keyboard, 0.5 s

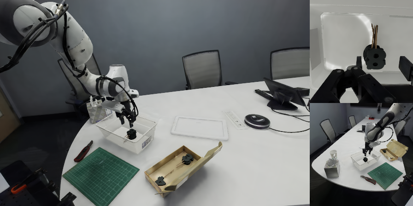R -210 516 762, -3 100 -2, -84 -1 55, 63. Camera 631, -4 46 89, 100 9 0

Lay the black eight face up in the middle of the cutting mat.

> d1 r1
